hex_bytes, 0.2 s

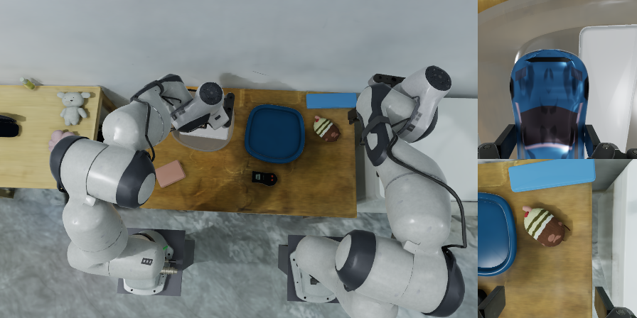R 408 1106 353, -14 99 0, 99 14 -7, 88. L -130 1301 456, -15 98 16, -13 14 -98, 70. Camera 1358, 0 98 21, 100 0 0

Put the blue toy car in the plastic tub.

80080080080080080000080580281D800800800A74
